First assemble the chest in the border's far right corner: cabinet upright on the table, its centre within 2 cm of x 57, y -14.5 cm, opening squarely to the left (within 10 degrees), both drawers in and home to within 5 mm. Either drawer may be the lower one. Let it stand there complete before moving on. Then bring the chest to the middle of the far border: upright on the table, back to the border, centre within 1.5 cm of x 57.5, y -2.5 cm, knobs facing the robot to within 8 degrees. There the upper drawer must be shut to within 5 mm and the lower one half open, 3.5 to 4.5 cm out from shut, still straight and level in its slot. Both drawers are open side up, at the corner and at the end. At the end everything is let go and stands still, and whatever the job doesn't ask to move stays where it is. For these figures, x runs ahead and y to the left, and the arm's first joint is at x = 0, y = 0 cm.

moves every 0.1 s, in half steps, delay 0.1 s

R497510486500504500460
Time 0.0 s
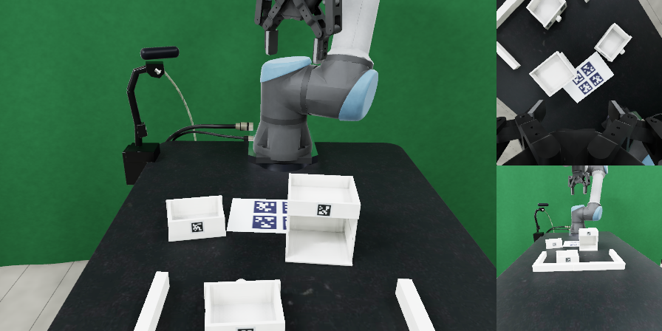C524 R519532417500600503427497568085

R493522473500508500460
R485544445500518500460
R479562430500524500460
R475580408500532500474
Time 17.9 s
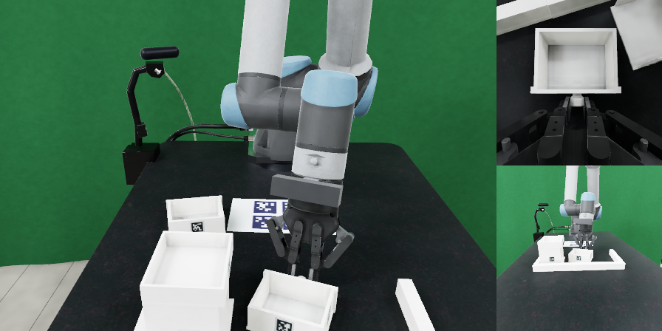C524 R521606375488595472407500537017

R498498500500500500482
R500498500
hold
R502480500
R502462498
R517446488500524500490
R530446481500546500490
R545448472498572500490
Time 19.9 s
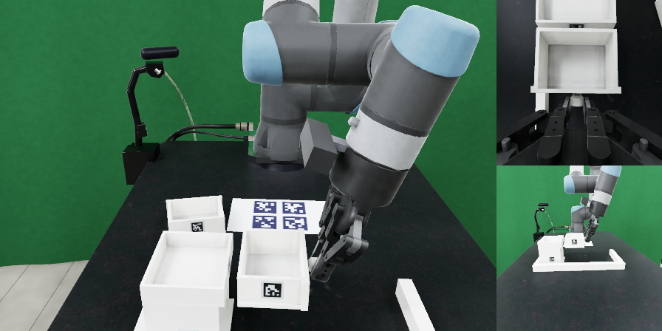C524 R523584356469595502506500600017

R494506501
R500506502
R500506502
hold
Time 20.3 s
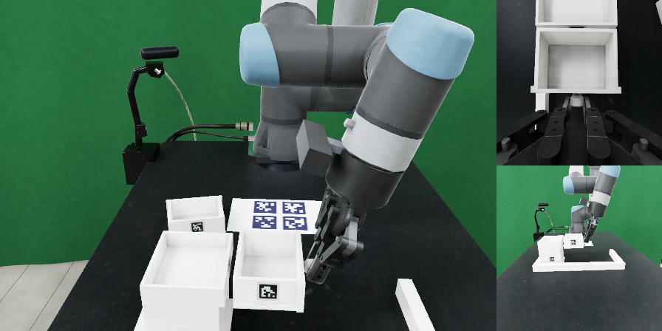C524 R522585356469595502506500600017

hold
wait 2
R500520500
R500538500
R500564500
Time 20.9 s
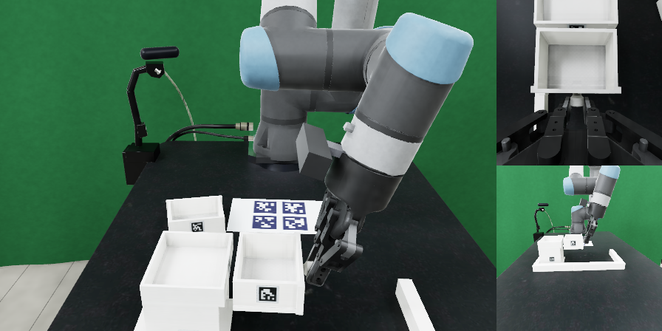C524 R522587356469595502506500600017

R498578500502498500490
R498580500
R498572500
R492546501
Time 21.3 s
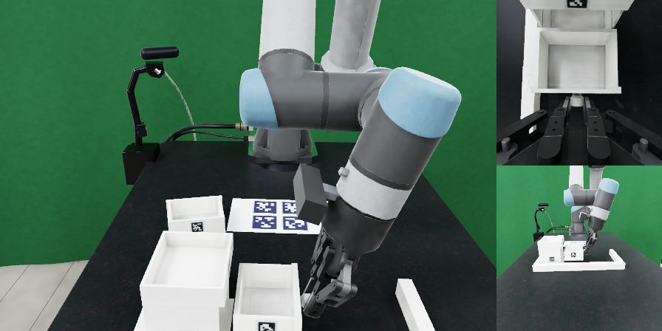C524 R522600356469595502505499600017

R484528502
R480510502
R482506502
R490502501
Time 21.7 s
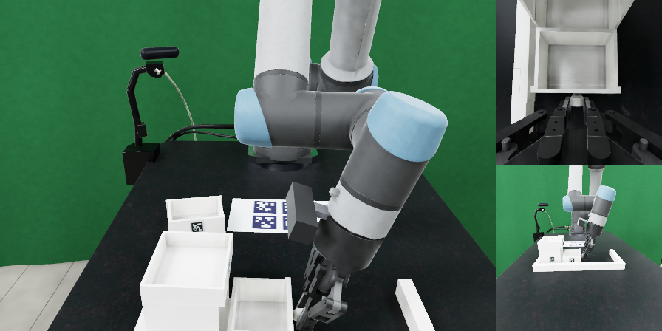C524 R520605356469595502505499600017

R494500501
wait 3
R496500500
R496500500
R494500501
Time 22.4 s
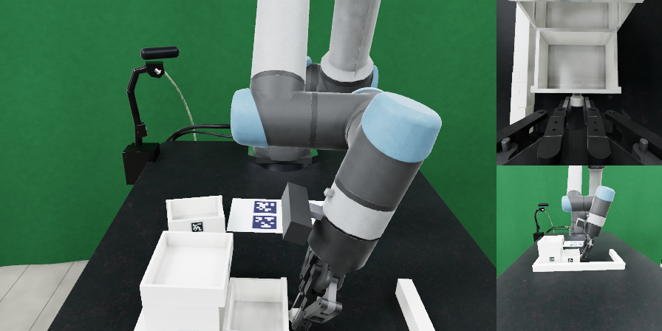C524 R518605356469595502505499600017

R494500501
R494500501
R494498499
R494498499
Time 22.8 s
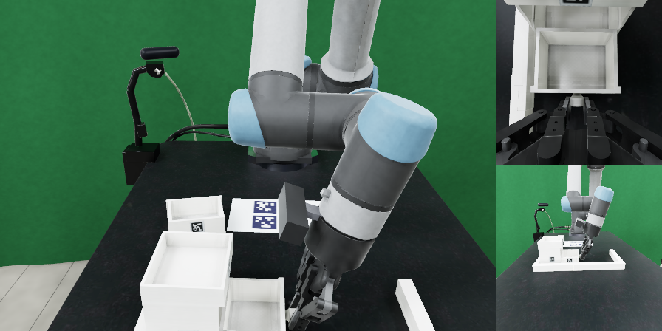C524 R517605356469595503505499600017

R494498499
R494498499
R494498501
R496498500
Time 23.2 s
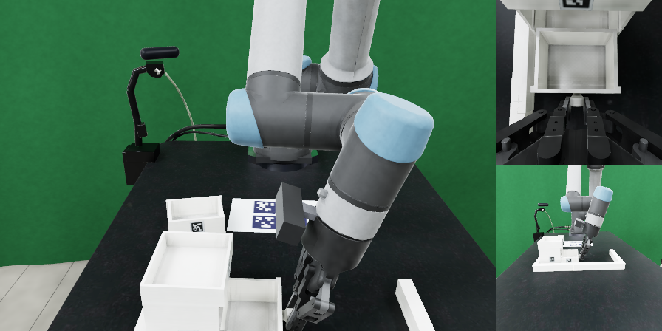C524 R516605356469595503505499600017

hold
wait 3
R482498500
R464498499
R446498501
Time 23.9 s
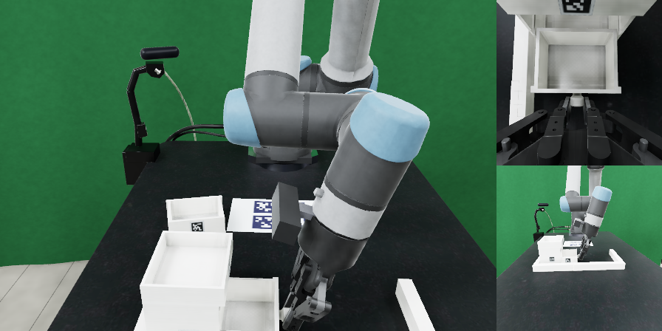C524 R514605357469595503505499600017

R442498504
R442498504
R446498503
R460498502
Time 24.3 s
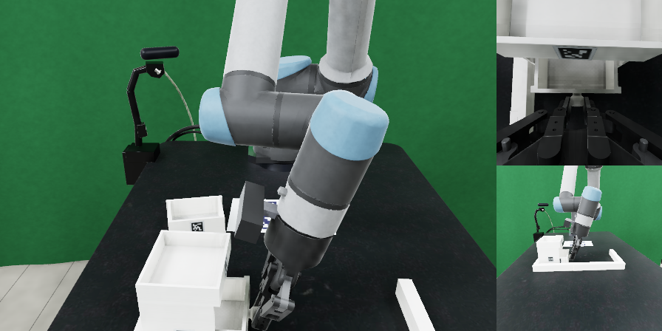C524 R504605357469595503505499600017

R472500503
R488500501
R496500500
hold
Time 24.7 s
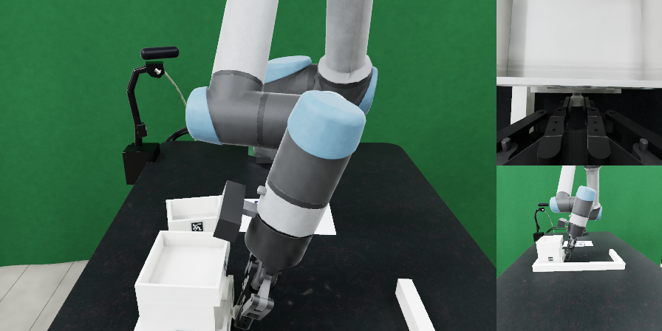C524 R499605357469595502505499600017

hold
R498500500
R496500500
R494500501
R494500501
R494500501
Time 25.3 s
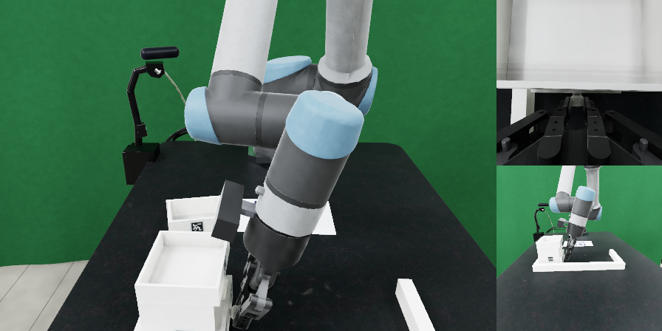C524 R499605357469595502505499600017

R494500501
R494500501
R494500501
R500500500
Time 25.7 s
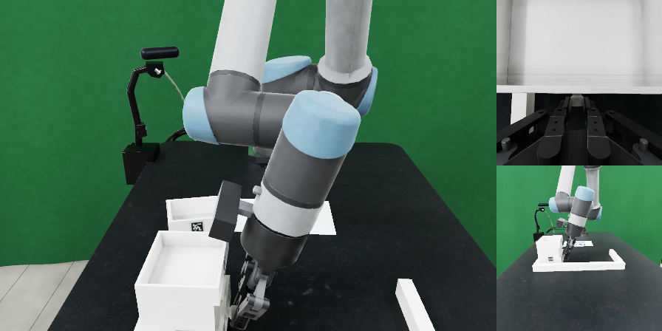C524 R498605357469595502505499600017

hold
hold
hold
hold
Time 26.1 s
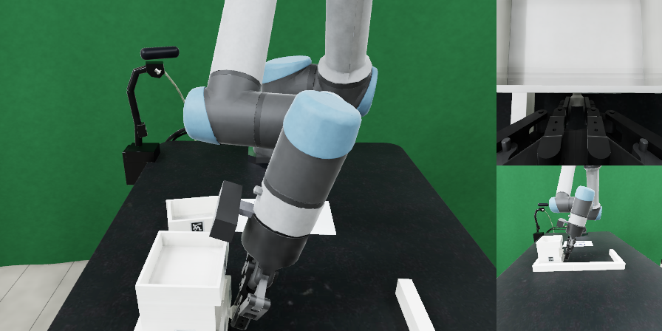C524 R498605357469595502505499600017

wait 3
R500500500500500500518
R500500500500500500518
R508482499500500500518
R518464498500500500513
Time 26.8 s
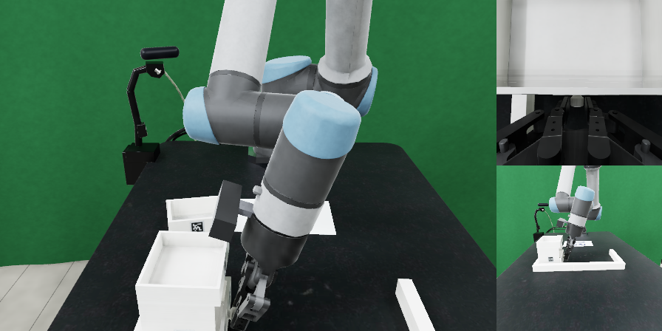C524 R498605357469595502505499600029

R524438498
R524424498
R514394499
R506374501500498500500
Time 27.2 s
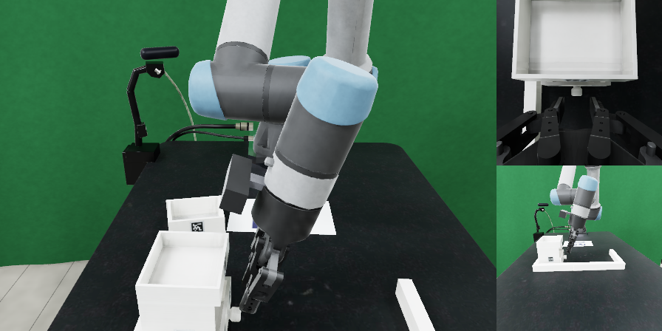C524 R502594357469595503505499600036

R488384537500474500500
R473410575500452500500
R459466614500428500500
R454502625498420500500
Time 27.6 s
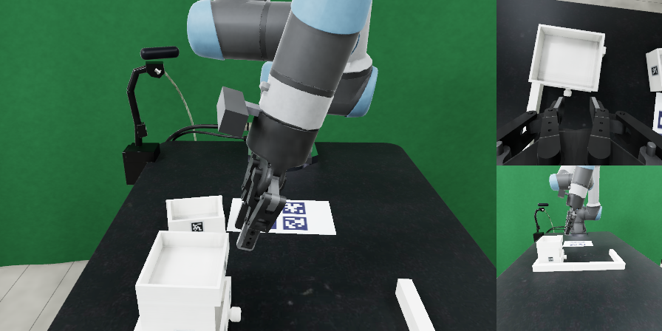C524 R499575366469595497486499599036

R450528633500414498500
R450528633500414498500
R451528635500414500500
R453530635498414500500
